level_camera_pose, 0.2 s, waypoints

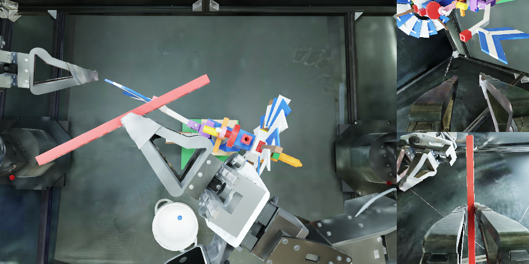R -59 216 28, -83 -16 53, 13 -99 -9, 7. L -165 333 112, 81 58 0, -55 77 31, 25. Camera 694, -2 100 9, 100 2 0
R485554257417484553513401491007 L459583278581558500445577531025

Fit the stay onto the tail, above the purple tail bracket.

R485560255419489558505401488000 L459583278581559500445577531025
